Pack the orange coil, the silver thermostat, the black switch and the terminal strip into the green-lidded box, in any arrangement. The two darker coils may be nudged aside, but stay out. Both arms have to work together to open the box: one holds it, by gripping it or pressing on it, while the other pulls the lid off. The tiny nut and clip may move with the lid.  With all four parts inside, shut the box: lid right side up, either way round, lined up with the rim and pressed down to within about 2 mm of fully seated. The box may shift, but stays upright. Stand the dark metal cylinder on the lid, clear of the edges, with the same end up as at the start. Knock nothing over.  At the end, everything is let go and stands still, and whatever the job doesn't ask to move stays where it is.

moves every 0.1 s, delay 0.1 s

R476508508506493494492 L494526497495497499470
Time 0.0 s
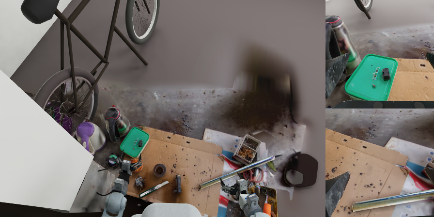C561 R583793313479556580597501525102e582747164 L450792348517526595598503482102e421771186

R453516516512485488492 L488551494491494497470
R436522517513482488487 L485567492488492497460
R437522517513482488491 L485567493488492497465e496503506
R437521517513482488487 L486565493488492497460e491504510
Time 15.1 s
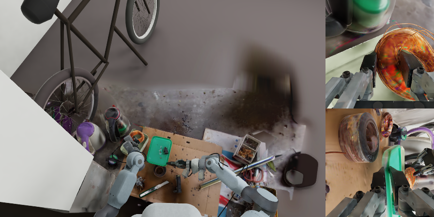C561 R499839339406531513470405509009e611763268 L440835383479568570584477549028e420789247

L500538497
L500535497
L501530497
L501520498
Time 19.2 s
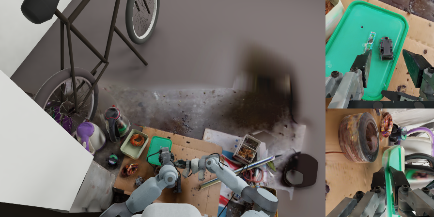C561 R499839339406531513470405509009e611763268 L498825355496578562599494513044e431790255

L497525509498500499500
L498522509e488493517
L498516509e487493519
L498511509
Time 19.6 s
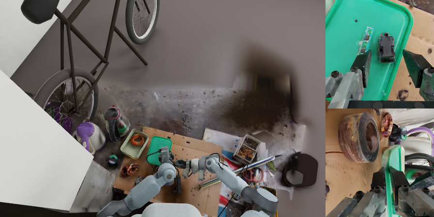C561 R499839339406531513470405509009e611763268 L498834358498579561599492513044e428789258

L501507505
L500505503
L500502502500500499460e496497507
L500500501500500499460e496497507
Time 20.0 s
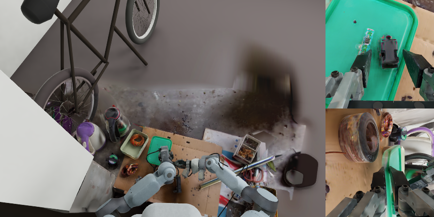C561 R499839339406531513470405509009e611763268 L498837359498580561599493513038e426788261

L500499501500500500467
L502499500500500500478
L502499500500500500478
L500499500500500500478
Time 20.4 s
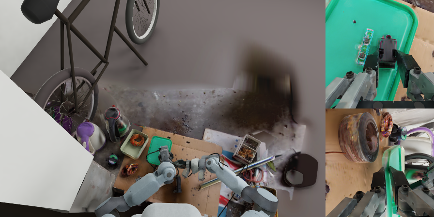C561 R499839339406531513470405509008e611763268 L498837360498580561599492513023e425787262

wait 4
L491484499501495499490
L482468499503490497490
L464473505504483494490
L447487509504479494490
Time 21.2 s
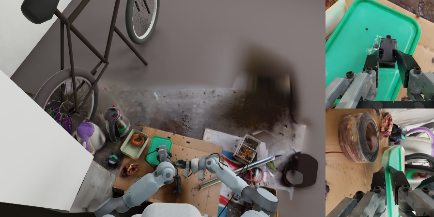C561 R499839339406531513470405509008e611763268 L493829360494578562597489523023e425788260

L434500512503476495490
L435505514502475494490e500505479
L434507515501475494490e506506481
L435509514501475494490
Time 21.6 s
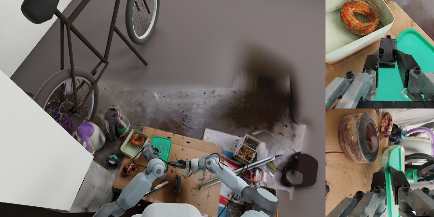C561 R499839339406531513470405509008e611763268 L468828364480576561583480552023e423789254

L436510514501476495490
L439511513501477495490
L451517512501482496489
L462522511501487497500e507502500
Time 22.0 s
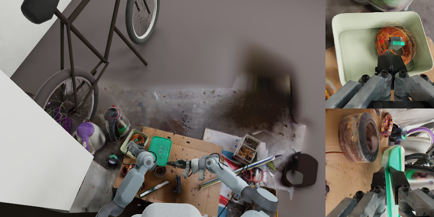C561 R499839339406531513470405509008e611763268 L444832369467577554560473575000e424789251

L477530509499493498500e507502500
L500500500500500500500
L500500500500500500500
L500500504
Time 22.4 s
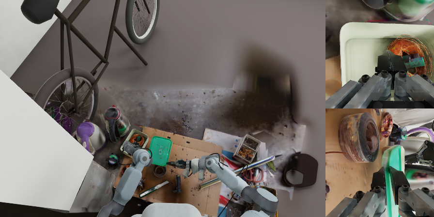C561 R499839339406531513470405509008e611763268 L438837372465577552554472579000e425790251

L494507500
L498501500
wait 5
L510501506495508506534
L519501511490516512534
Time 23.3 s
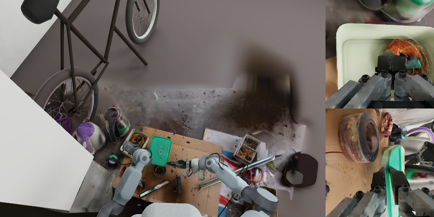C561 R499839339406531513470405509008e611763268 L438838373464578552556473579003e425789253

L525499516489519514528
L525500516489519514509
L525501516489519513500
L524501515489519513500
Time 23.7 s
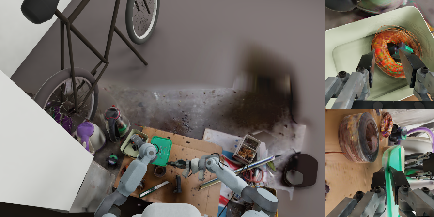C561 R499839339406531513470405509008e611763268 L446838378463579548577497564034e427787264

L518500512492514510500
L513499508495509507500
L506500503498504504500
L503500501e495496506
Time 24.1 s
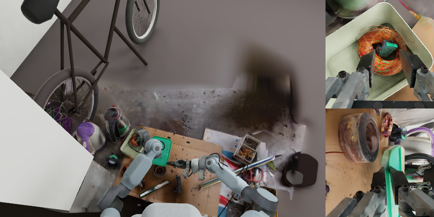C561 R499839339406531513470405509008e611763268 L452838382462580547586513549034e429784273

Le494497504
L499498501
hold
hold
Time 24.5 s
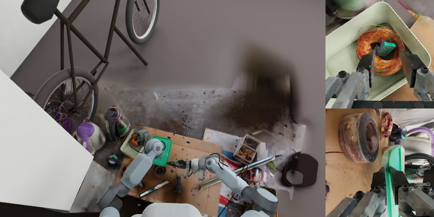C561 R499839339406531513470405509008e611763268 L453838383461580547587514548034e429784275

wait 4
L498509504497499501505
L495517509495496501505
L494519509495496501505
L493515507497497500500e499492515
L494512504e492492512
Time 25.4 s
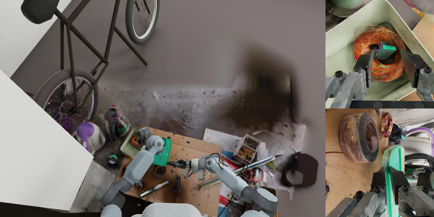C561 R499839339406531513470405509008e611763268 L452844385459581541585517550039e431782279

L494508505
L497507503
L498505501
L499502501500500500460
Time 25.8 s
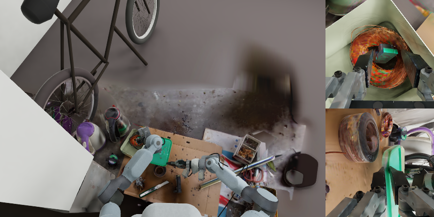C561 R499839339406531513470405509008e611763268 L450847387459582540584518551039e430780281

L499501500500500500460e495497503
L499500500500500500472e495497503
L499500500500500501475
L499501500500500500475
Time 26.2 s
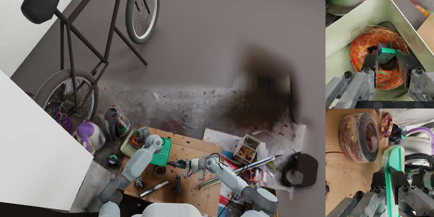C561 R499839339406531513470405509008e611763268 L450847387458582540584518551026e429780282

L500501500500500500475
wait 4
L502493504501499499490
L505485508502497498490
L504478506504494495490
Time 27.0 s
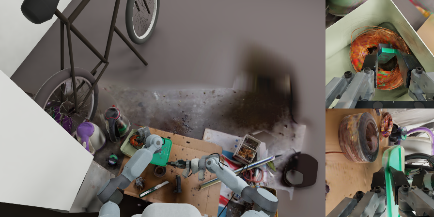C561 R499839339406531513470405509008e611763268 L450846387458581540584518552026e429780282

L503475502506492492490
L496481493509488489490
L492487487511485487490
L490495483512483486490
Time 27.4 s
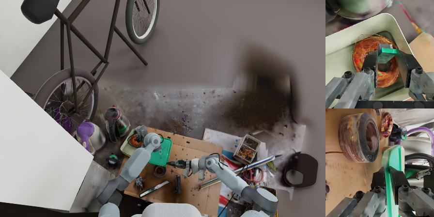C561 R499839339406531513470405509008e611763268 L449838387462582543576502565026e427781279

L491498484513482486490e488511470
L490501483512482486490e490510469
L491500484512483485490
L490500484513482485490
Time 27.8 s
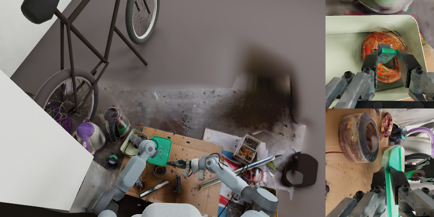C561 R499839339406531513470405509008e611763268 L446838380466581549555475580026e424785267

L489501483512482486490
L490502482512482485490
L491500483513482485490
L490501483512482485490
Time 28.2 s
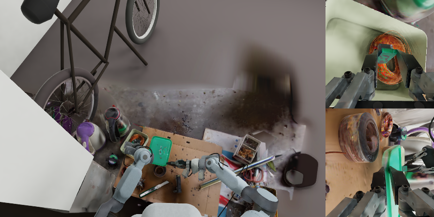C561 R499839339406531513470405509008e611763268 L441838374469577555525451583026e424789253

L490502483512482485490
L492509488508488490490
L496518491503494495490
L498515496501497498490
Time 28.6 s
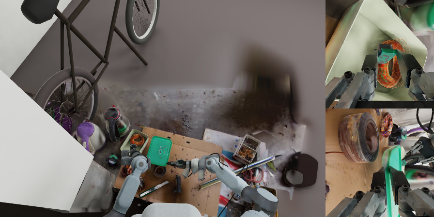C561 R499839339406531513470405509008e611763268 L439840369470574560500437577025e428791240

L499510497
L499504500500500500514
L499502500500500500510
L499500500500500500508
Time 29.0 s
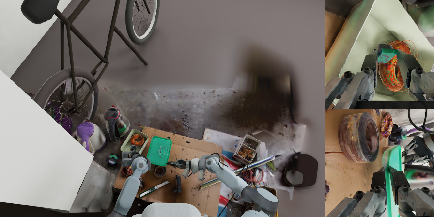C561 R499839339406531513470405509008e611763268 L438843368470574560498436577030e429792239

hold
hold
hold
hold
